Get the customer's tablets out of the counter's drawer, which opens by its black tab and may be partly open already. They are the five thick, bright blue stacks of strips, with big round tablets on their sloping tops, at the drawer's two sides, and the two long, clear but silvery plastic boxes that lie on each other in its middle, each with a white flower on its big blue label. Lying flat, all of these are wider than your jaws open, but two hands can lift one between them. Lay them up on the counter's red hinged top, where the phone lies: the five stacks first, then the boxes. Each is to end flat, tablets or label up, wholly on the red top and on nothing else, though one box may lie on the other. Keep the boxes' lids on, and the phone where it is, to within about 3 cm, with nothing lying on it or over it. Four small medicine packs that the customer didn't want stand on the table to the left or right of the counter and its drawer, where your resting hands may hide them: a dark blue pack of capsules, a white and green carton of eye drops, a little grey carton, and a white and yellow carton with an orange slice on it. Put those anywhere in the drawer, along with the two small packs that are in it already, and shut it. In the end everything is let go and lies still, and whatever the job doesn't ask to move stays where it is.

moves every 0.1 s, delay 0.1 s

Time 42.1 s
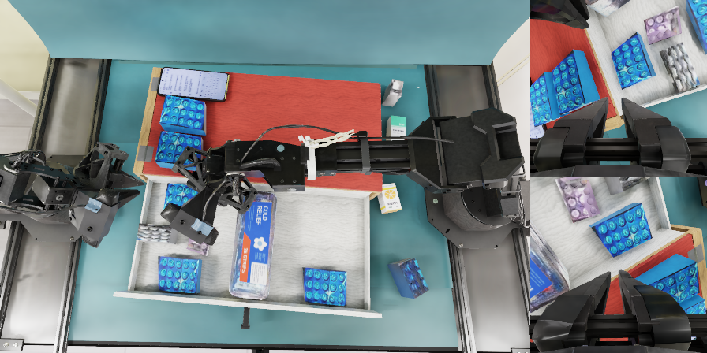C574 R475666291463593499418468548005 L441660290554583513455542421014

R500492470487517500500 L495514475506514508495
R500493471487517500500 L495514475506515508500
R501493472488517500500 L496513474506515508500
R500494472488517499505 L497514475506514507500
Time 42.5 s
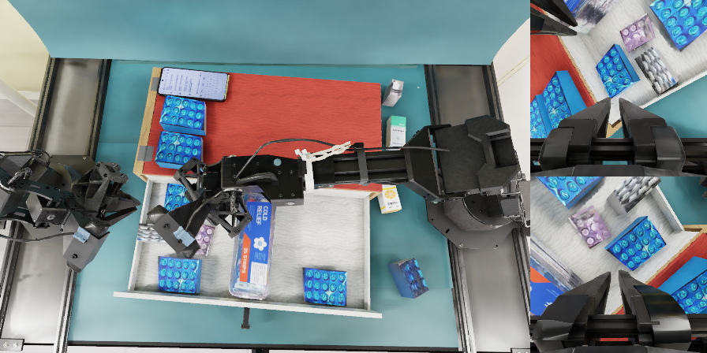C574 R475666282463593494432477569005 L440661281554584506441544432008

R500496472488517499505 L498515475506515507500
R500498473488517500500 L498517475506515506500
R500499474487517500500 L498518476506515506500
R501503475487517499500 L497521476507515506500
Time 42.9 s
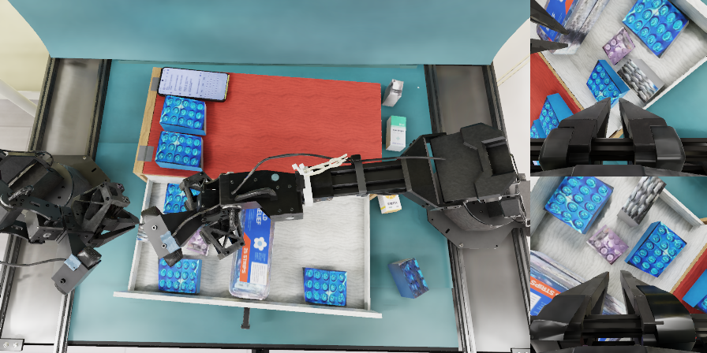C574 R474667272462592489450489586009 L440663272554584500429545445008

R502507476488517498500 L497524478507515506500
R503509476488517498500 L496526479507515506500
R503509476488517499500 L495528481507515506500
R503511476488517499505 L495529482508515506500
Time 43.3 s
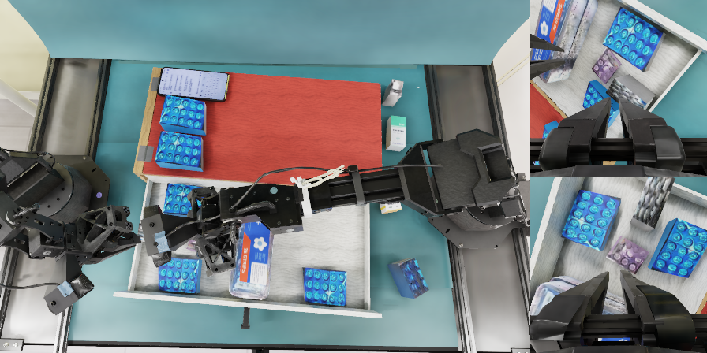C574 R473670264461591485471503596009 L440666263553584492420546461008

R503509479488515499505 L494529484508514506500
R503505484492510499500 L494525489507510506500
R503504487493509499500 L494523492506508506500
R503503488494508499500 L494522493506507505500
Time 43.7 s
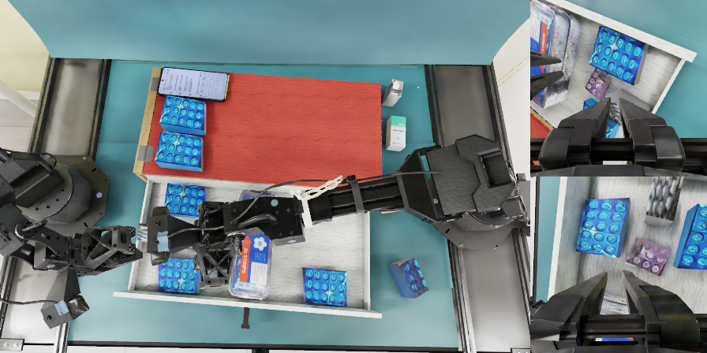C574 R472674258458589481488515598013 L440670257551585487415547475008

R503502488494507499500 L494523494506506505500
R503502490495506499500 L494522495506506505500
R504501491496505499500 L494521498506505506500
R503500492496505500500 L494520498506504506492
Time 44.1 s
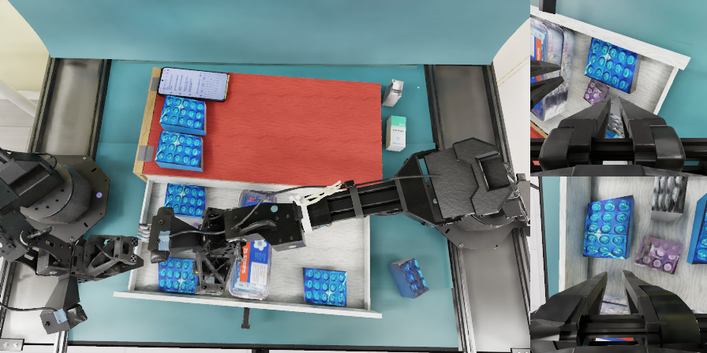C574 R472676255458588480498521598013 L440673254550585485414547482008

R503501491496505500500 L493520498506504506492
R503500490496505500500 L493520498506504505500
R503499493497503500500 L494517499505503505500
R504498495 L495516501505502505500
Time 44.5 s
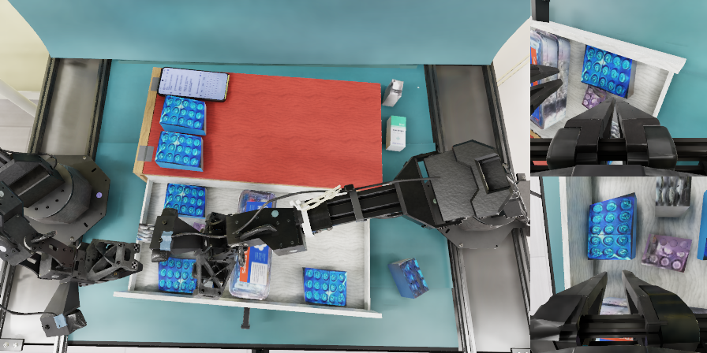C574 R471677253456587479505525597013 L440674252549586484413547487000

R503496497 L495515503505500505500
R503496499 L495515504505499505500
R504496498 L495514504505500505500
R504496499 L495514504505500505500
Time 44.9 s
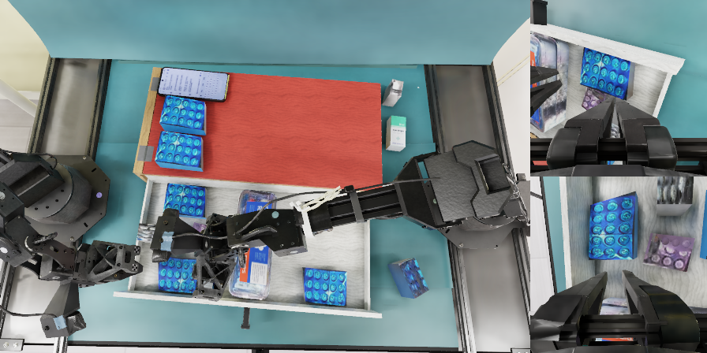C574 R472678252456587479505526596013 L439675251548586484412546489000

R502494499 L496510503503500503500
R500492498 L497507502
R500492498 L498504502
R500492499 L499502501
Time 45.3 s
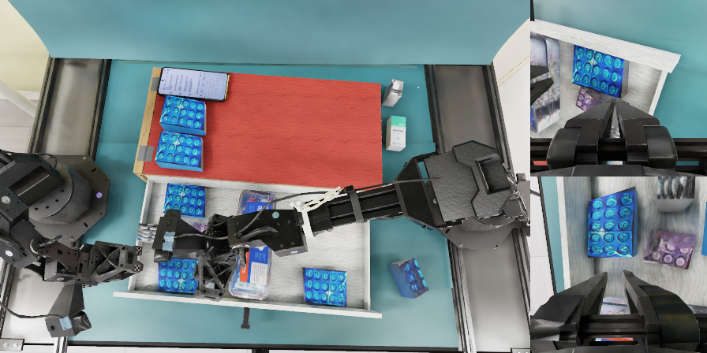C574 R472678252457588478506526596013 L439678252545588487411544490000

R500495499
R500497499
hold
hold
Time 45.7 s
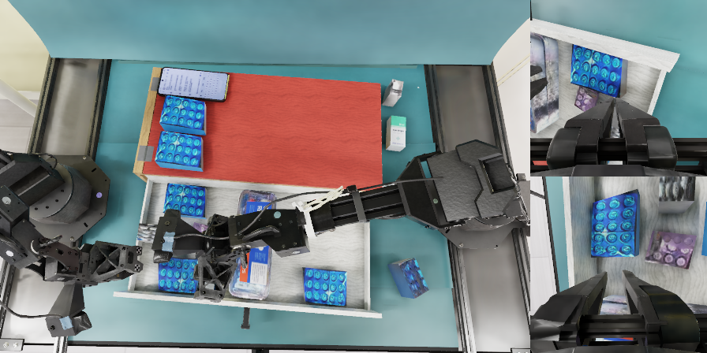C574 R472677252456587478505527596013 L438678252545588487411544490000

R500505503500499499500 L500506500500499500500
R500511505 L500512501
R500514507500498500500 L500514502500498500500
R499517509 L501513502
R499524509 L501518501
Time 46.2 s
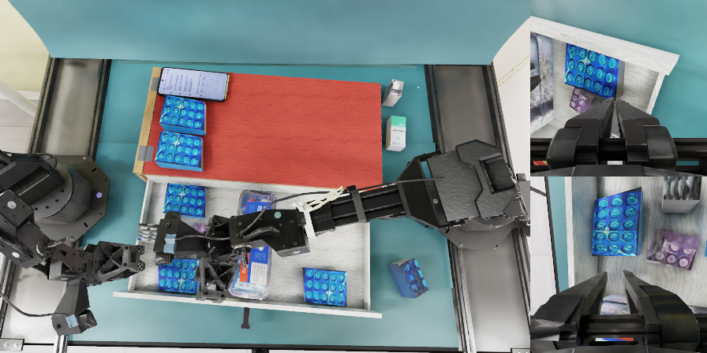C574 R473678251456587477502527596013 L438682253545588487411544489000

R498531509 L501522499
R498534507 L501522499
R499533506 L501519499
R499525506 L501512499
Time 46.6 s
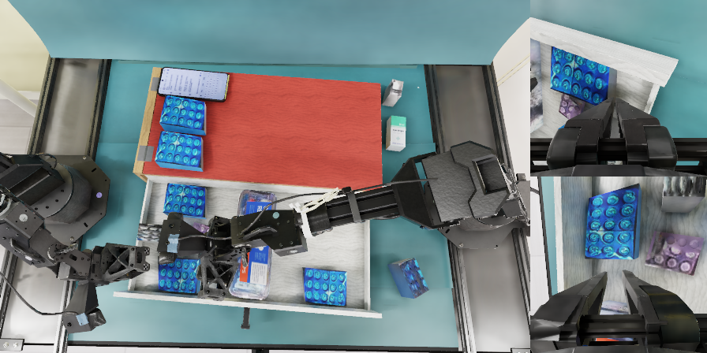C574 R472684251455586476502528596013 L439689252545588487411544488000

R499522505 L501509500
R498522504 L502508500
R498522504 L503508499
R497520503 L502508499
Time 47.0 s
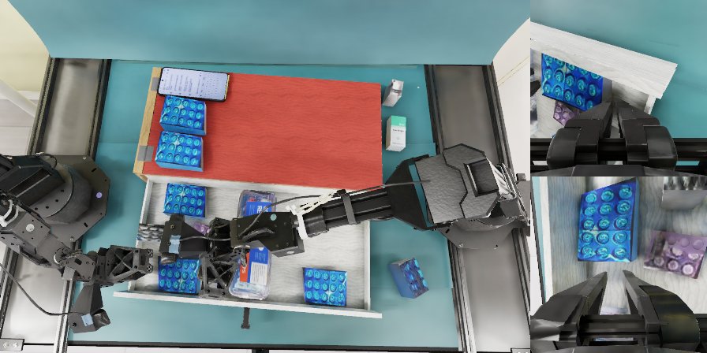C574 R472688251456587477503527596013 L439693251545588487411544488000

R497516503 L502506500
R495514501 L503505500
R494515501 L504505499
R494512501 L503504500
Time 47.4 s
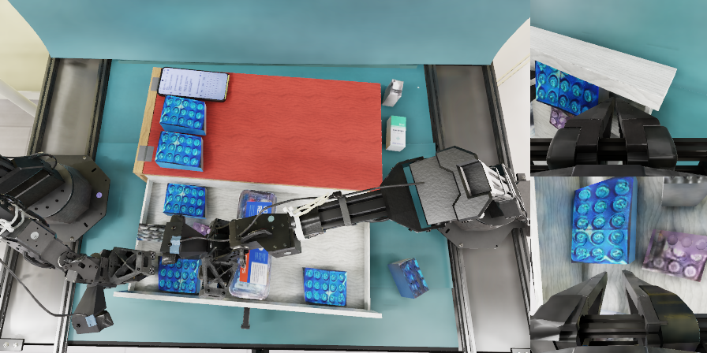C574 R472691251457587477503527596013 L439695251545589487411544489000

R496510502 L503501501
R496507502 L503500501
R497508503 L502500501
R497507503
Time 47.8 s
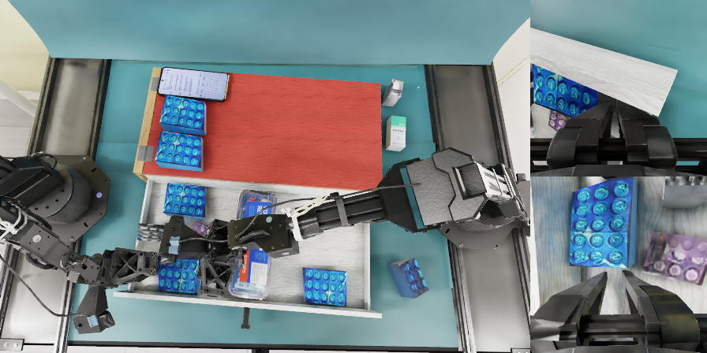C574 R471692251457587477503527596013 L440696251545588487411544490000

R498508503 L502499501
R498506502 L502499501
R498503502
hold
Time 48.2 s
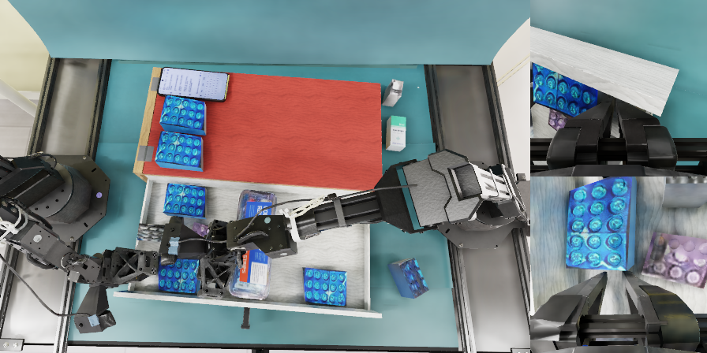C574 R471693251457587477503527596013 L440696251545589487411544489000

L501499499
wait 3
R496500501 L504499499
R492500501 L508500500
R490501501 L511500501
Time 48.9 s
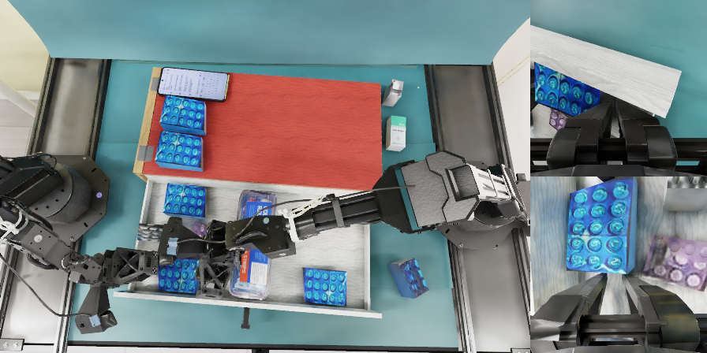C574 R469694251457587477503527596013 L441696251545588487411544488000

R489500501 L511500501
R492499502 L509499501
R494496504 L508498502
R498491506 L508495505
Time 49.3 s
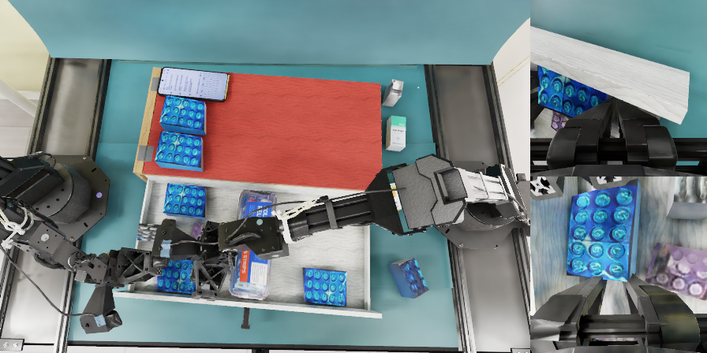C574 R468694251459588477502526596013 L442697251544589487410543489000

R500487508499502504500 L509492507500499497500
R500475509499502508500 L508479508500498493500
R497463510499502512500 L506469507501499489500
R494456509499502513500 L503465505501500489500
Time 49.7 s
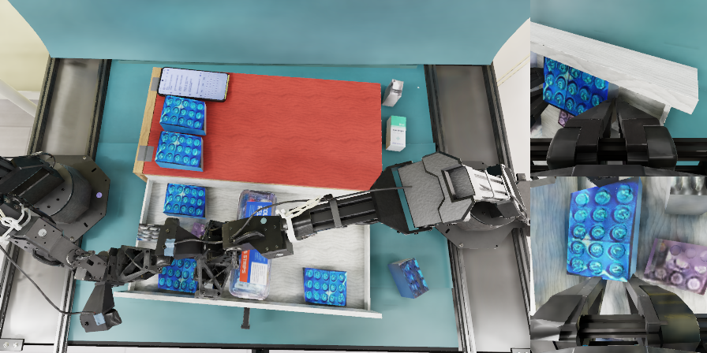C574 R469692251456587477501527596013 L444693252548587487412546489000

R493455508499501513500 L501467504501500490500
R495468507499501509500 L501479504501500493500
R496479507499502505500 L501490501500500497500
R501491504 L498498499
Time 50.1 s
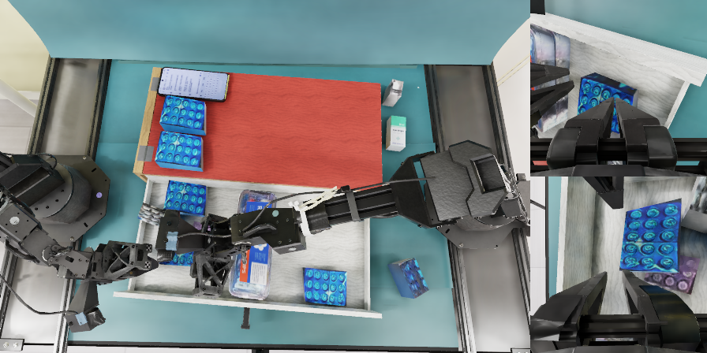C574 R467682253446581477499527596013 L445683253557582489418555488000

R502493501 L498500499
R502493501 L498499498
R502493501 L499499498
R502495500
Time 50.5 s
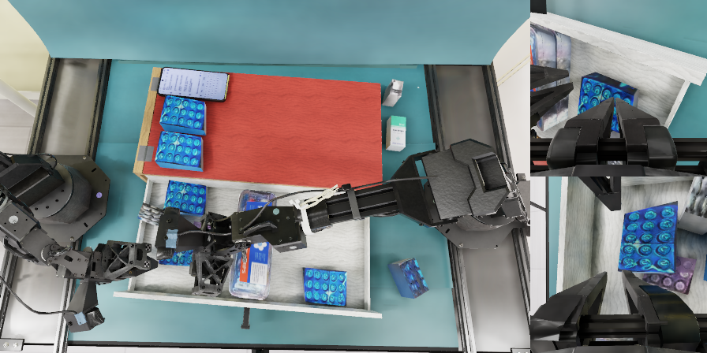C574 R467681253446581477499527596013 L444683253557582489418555487000

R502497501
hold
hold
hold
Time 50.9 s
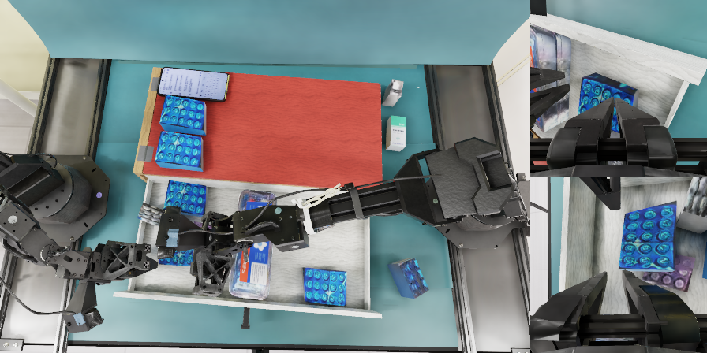C574 R468680253445581477499527596013 L444683253557582488418555488000

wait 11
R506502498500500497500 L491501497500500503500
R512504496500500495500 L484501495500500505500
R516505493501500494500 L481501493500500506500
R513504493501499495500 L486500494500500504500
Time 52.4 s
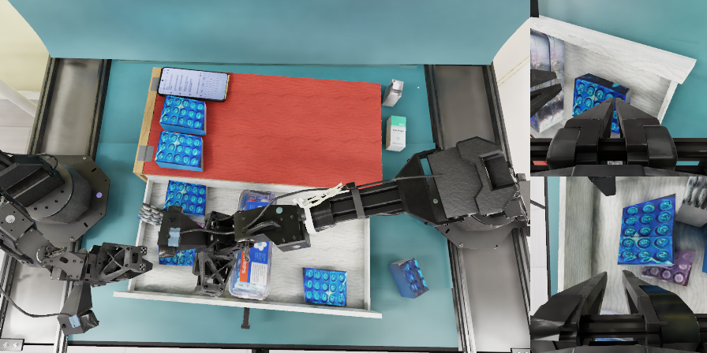C574 R470680254448582477501527596013 L441683252553584488415552489000

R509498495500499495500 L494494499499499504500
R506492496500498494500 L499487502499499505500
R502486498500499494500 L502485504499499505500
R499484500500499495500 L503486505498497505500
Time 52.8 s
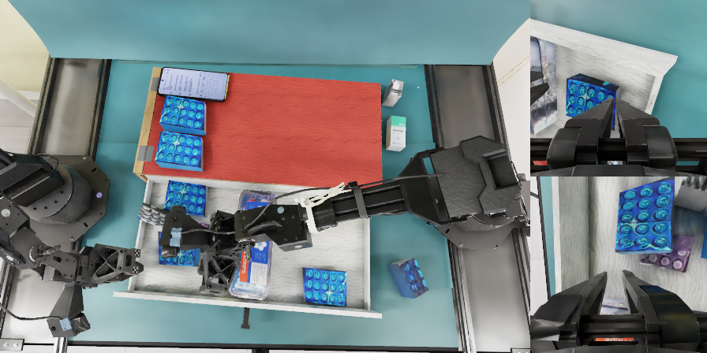C574 R473680254454586477503527596013 L437681252548587488412547491000

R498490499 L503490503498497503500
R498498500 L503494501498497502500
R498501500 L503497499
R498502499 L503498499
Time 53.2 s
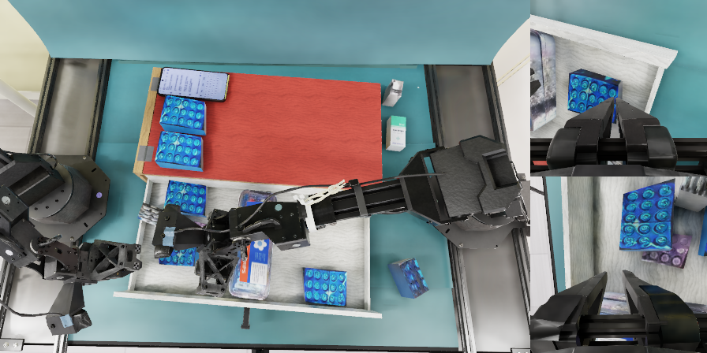C574 R473676254457587477503527596013 L438679253545589488411544490000

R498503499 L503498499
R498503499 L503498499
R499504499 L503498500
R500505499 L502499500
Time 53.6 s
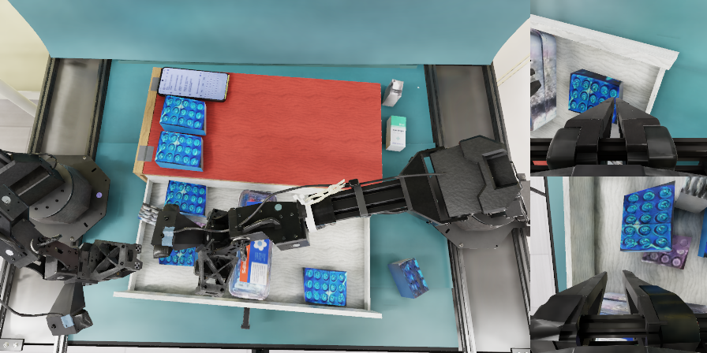C574 R473675254457587477503527596013 L438679253545589488411544489000

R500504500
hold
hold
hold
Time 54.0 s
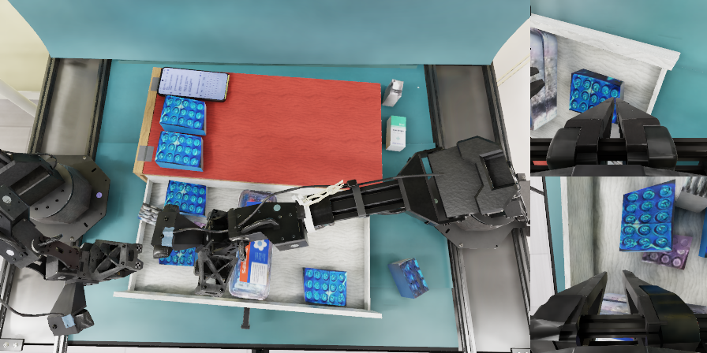C574 R473676254457587477503527596013 L438678253545589488411543488000

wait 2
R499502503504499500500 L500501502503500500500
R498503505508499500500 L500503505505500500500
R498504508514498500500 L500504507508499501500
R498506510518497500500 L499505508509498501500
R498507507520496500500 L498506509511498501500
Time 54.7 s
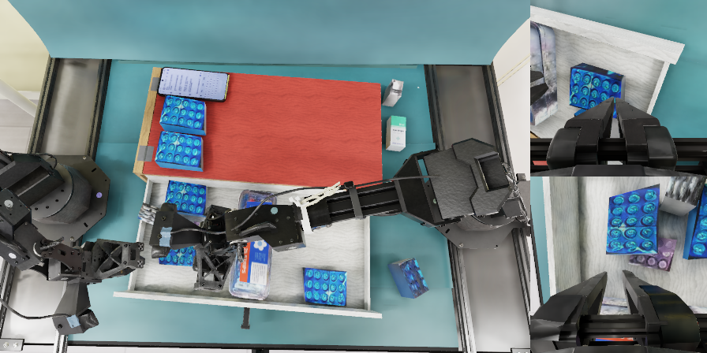C574 R472678258458590487503516599013 L439680255544590495411544490000

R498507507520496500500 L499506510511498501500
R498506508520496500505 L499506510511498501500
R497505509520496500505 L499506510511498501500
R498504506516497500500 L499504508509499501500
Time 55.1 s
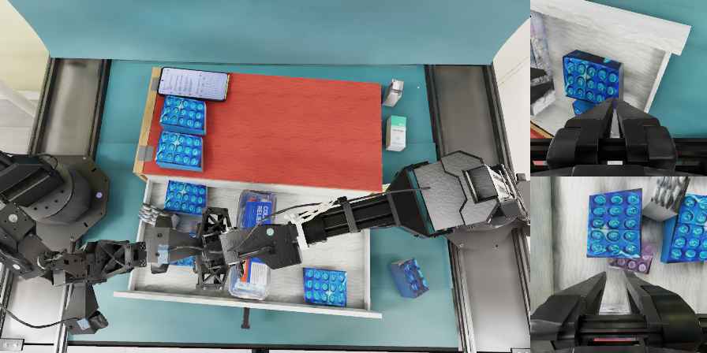C574 R471682262459591507500492600016 L439682259543590508410543493000

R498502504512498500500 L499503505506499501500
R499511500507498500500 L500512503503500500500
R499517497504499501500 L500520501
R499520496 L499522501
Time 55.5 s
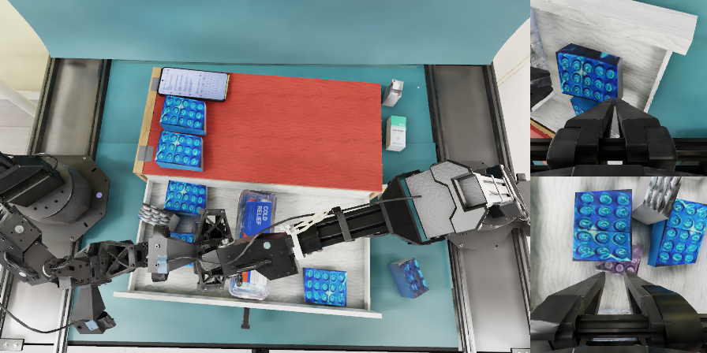C574 R470685264459590518498480598018 L439685260542589515410543495000

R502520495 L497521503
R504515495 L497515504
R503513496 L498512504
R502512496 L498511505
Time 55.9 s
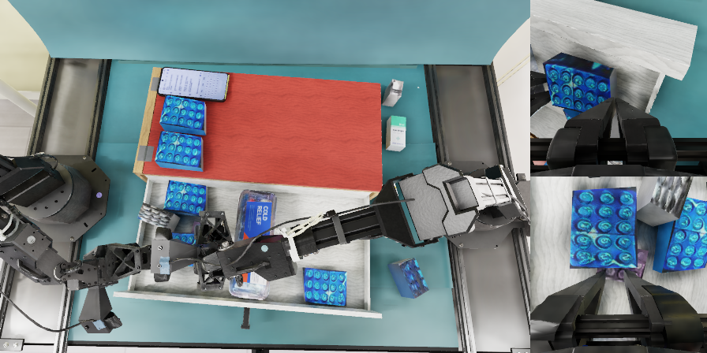C574 R469690264458589518499479598018 L440691260542589514410543495000

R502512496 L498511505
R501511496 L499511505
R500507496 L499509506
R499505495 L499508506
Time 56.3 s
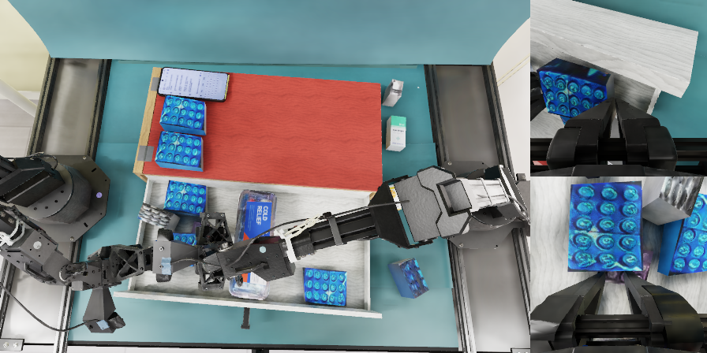C574 R469694264459589519498479598018 L441694259543589514410543496000

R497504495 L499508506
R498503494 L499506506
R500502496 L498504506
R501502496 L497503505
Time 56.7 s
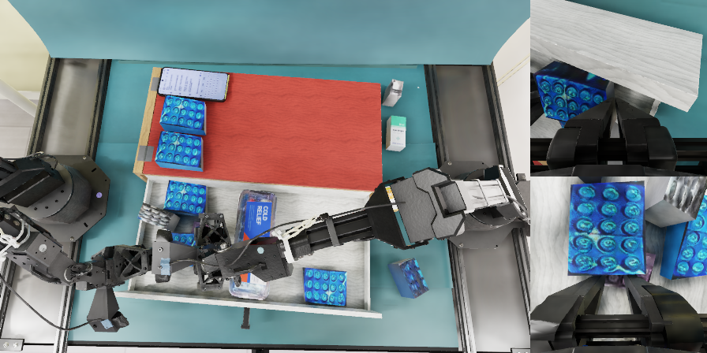C574 R468695264459589519498479598018 L441695259543589514410543496000

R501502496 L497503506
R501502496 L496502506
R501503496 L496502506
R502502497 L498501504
